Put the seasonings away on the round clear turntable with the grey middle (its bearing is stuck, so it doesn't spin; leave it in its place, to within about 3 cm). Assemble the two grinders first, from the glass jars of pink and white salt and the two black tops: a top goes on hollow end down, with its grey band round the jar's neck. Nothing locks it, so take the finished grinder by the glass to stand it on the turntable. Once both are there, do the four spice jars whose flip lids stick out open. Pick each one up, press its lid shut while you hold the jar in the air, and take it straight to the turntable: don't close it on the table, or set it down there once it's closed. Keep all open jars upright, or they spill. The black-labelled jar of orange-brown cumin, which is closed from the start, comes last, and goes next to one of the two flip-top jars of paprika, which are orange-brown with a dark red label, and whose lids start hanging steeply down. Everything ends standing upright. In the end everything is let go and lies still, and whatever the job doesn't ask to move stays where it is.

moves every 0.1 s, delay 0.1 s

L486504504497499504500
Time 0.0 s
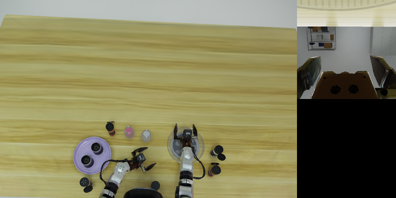C564 R552777351502521598400500502080e544750265 L510792313582535546452499588080e460754254

L471508507493497508500
L473507508494497508500
L471505510494497508500
L466505512493496509500
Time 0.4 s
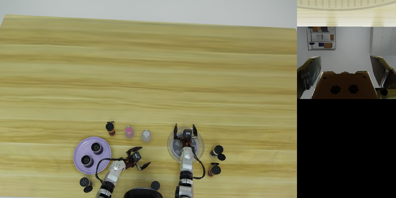C564 R552777351502521598400500502080e544750265 L502795314577545545449501586080e456753255

L461505513492496510500
L461503514492496510500
L460502514492496511500
L460501514492495511500
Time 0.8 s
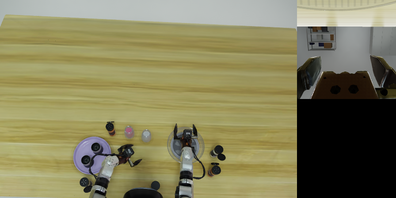C564 R552777351502521598400500502080e544750265 L489797319568559543445503584080e452751258

L460497514491495511500
L459494515491495511500
L459492515492495512500
L458489512492495512500
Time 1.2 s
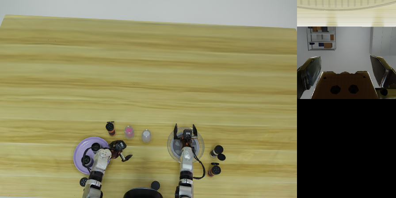C564 R552777351502521598400500502080e544750265 L477796323560570539442504581080e448748263

L456488509491495512500
L457486508491495512500
L459484504491495512500
L458483499491495512500
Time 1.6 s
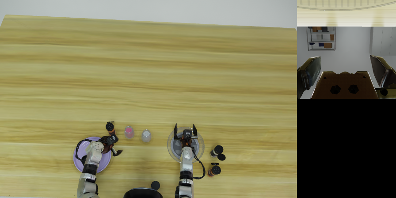C564 R552777351502521598400500502080e544750265 L464791326548581534437505578080e443743268

L460482498491495512500
L461481496492496512500
L462485492493496512500
L464487491494496511500
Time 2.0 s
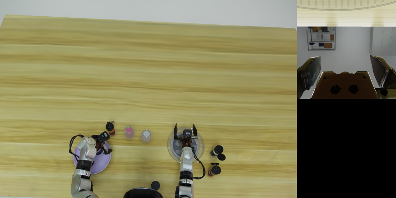C564 R552777351502521598400500502080e544750265 L451787324535590525433505574080e439737270

L473489494496497508500
L477491495497497507500
L480492496498497506500
L481492497498497506500
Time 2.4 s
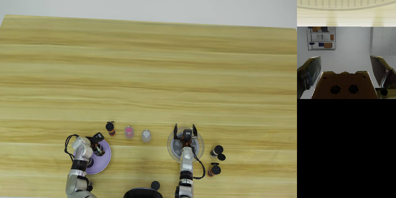C564 R552777351502521598400500502080e544750265 L443785321527594520431504572080e436734270

L483493498499498505500
L484493499499498505500
L485493500500498505500
L485493499500498505500
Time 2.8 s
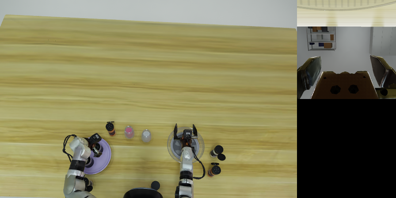C564 R552777351502521598400500502080e544750265 L440784319522596517430504571080e434733269

L485493500500498505500
L487494499500498504500
L489495501500498503500
L491494502501498502500
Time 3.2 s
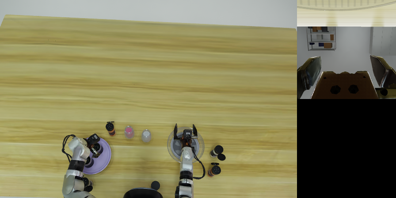C564 R552777351502521598400500502080e544750265 L437784318520597515429503571080e434732269

L492495503501499502500
L492494503502499502500
L492495503502499502500
L492494504502498502500
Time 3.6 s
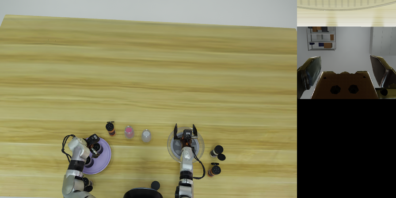C564 R552777351502521598400500502080e544750265 L437784317519597515429503571080e433732269

L495495504
L496497503
L497498502
L498499501
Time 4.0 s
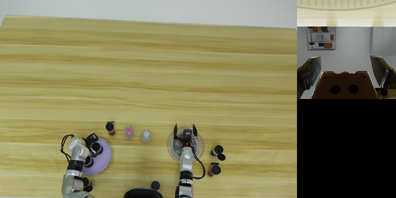C564 R552777351502521598400500502080e544750265 L436783318518597516428502570080e433732269

hold
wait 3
L503508503
L505516505
L505515505
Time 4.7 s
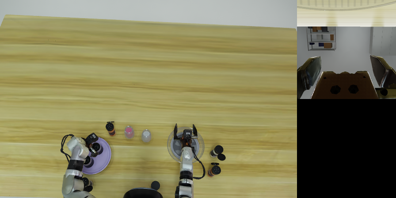C564 R552777351502521598400500502080e544750265 L436784319518597517428501569080e434732269

L505515503
L505515504
L506515504
L504513503
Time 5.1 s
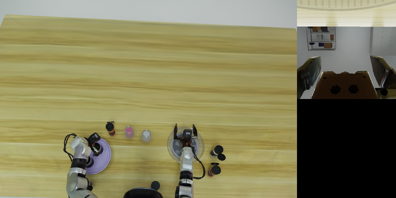C564 R552777351502521598400500502080e544750265 L437788321518597517428501569080e437734272

L504511502
L505510501
L505510502
L506510502
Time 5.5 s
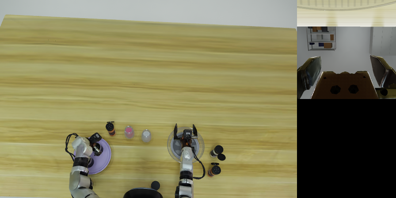C564 R552777351502521598400500502080e544750265 L438792322518597517427501569080e439735273

L505509502
L504506500
L503503500
L504502500
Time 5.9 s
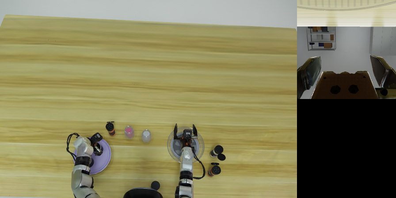C564 R552777351502521598400500502080e544750265 L438794322518597517427501569080e440735274

L504502500
L504502500
L503501499
L502501500
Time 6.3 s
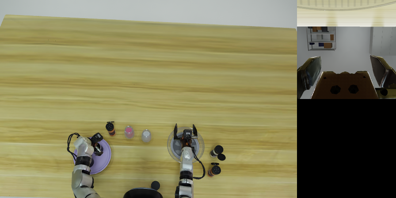C564 R552777351502521598400500502080e544750265 L439794322518597517428501569080e440735274

hold
hold
hold
hold
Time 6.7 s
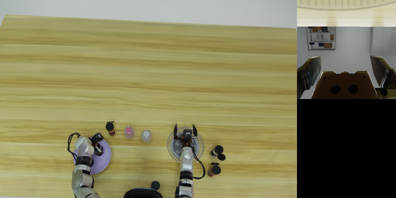C564 R552777351502521598400500502080e544750265 L439794322518597516428501569080e440735274

R494505498496497504500 L500500500500500501460
R487510495492494507500 L500500500500500501460
R483512493489491510500 L500500500500500500460
R481511493489491511500 L500500500500500500460
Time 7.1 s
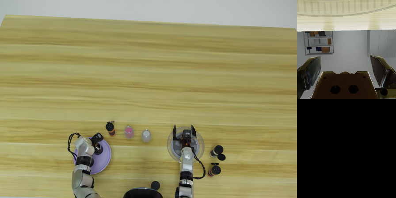C564 R549779350496527596400496497080e544751264 L439794322517597516428501569049e440735274

R480510493489491512500 L500500500500500500460
R481509492489491512500 L500500499500500500460
R481508490488491512500 L501489500507501499490
R482507489488491511500 L501479502515502498490
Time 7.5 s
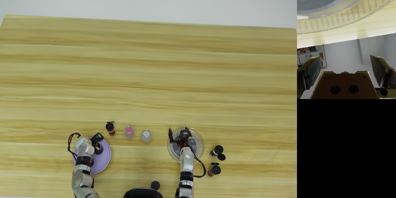C564 R542783348481537591403482488080e544751263 L439794322517597517429500570048e440736273

R481505489488491511500 L507473507521503497490
R481504488488491511500 L513469516524503496490
R481501488488491512500 L520476516524503496490
R480499488489491512500 L523484513524503497490
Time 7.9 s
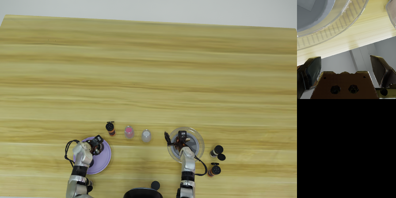C564 R536786343466547582408467481080e545751263 L441788323520591536431487571048e436739264

R480496488489491512500 L527490510524503497490
R480494488489491512500 L528492509524503497490
R482492487489491512500 L528491507524503497490
R482491486489491512500 L528491505525503498490
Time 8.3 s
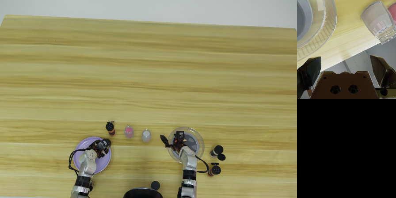C564 R528785338450552569416450477080e547750264 L453787324527576560432471567048e439745253

R483489486489491512500 L527489502525503498490
R483488487489491512500 L527488500524504498490
R485487487489491512500 L527486499524504498490
R485486486489491512500 L529486496524504498490
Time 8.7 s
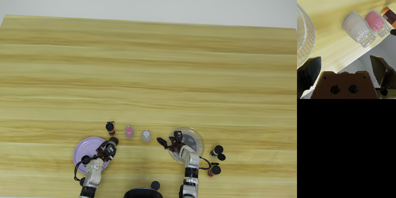C564 R523782334438553558425438476080e549748266 L460785324530559575432457560048e443749246

R486487485488491512500 L530486493523505498490
R486486486488491512500 L529488492522505498490
R487486487488491512500 L529488491522505497490
R487485487488492512500 L530489489522504497490
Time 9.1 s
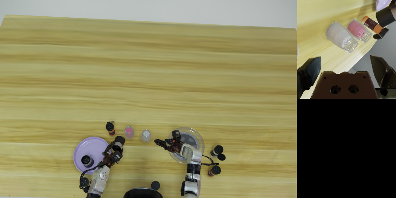C564 R518778329424551541438425477080e550745270 L470780323535532588434442547048e447750240

R487485487488492512500 L530489487521504497490
R487485487489492512500 L530489486521505497490
R488484487489492512500 L529489485521505496490
R488484487488491512500 L530489484521505496490
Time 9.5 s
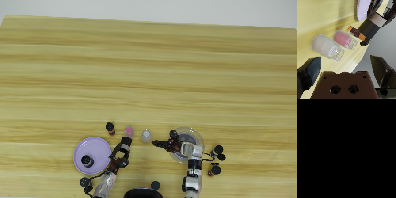C564 R514774325416546528449416482080e551742274 L478777320538510592434434535048e450752239

R488484488489492511500 L529489485520505496490
R490486489490493510500 L525491486516505497490
R492487491492495509500 L521494487513504497490
R496490496495497506500 L514497490507503498490
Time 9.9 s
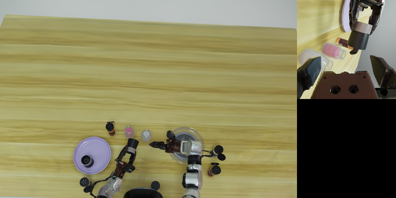C564 R510770321409538514460409488080e551738277 L486772317542487590433429521048e453753242

R496492497496498505500 L512498491506502498490
R496491498496498505500 L511497492506502498490
R496490498496498505500 L511498492506502498490
R497490498497499504500 L511498492505502498490
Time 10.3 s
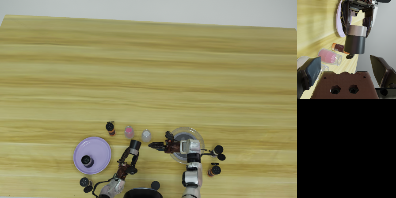C564 R508768319406534508465407492080e551737279 L489771315544477587433427514048e455754244

R497491498497499504500 L510498492505502498490
R496490498498499505500 L511497492505502497490
R497491499498499504500 L510499493504502497490
R498492501499500503500e504494503 L507500494
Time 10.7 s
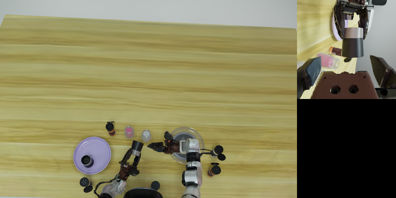C564 R507767317405532505468406494080e551736279 L492770314544471585432427510048e455754246

R499494502e504494503 L504501495
R499494503 L503501496
R499494503 L503501496
R500494504 L503501496
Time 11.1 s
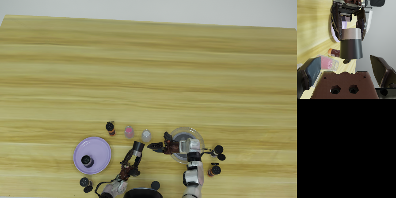C564 R507766317405531504469405495080e552735280 L493770314545469584432427510048e456754246

R500495503 L502501497
R500497502 L501501498
hold
hold
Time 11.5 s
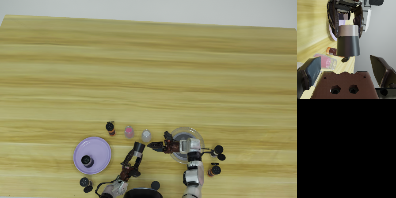C564 R507765317405530505470405494080e552735280 L493770313546469583432428511048e456754246

hold
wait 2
R489503500
R479506501
R482504501
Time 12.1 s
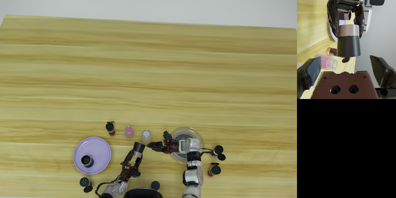C564 R505766317405530505469405494080e551735280 L493770313545469584432428511048e456754246

R485505502
R485504502
R482505501
R486504501
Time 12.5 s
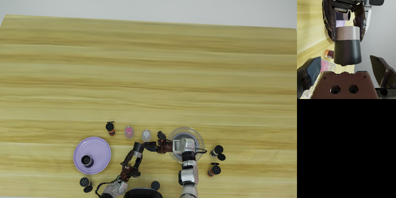C564 R498768318405530505470405495080e547737281 L493770313545469584432428511048e456754246

R491502501
R493502501
R492502500
R490503500
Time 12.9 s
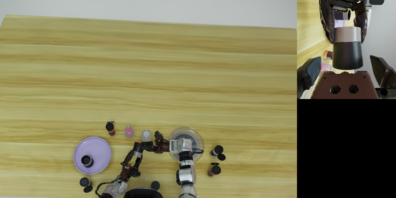C564 R496768318405530505470405495080e545737281 L493770313545469584432428511048e456754246

R490503500
R491503500
R493503500
R496502500
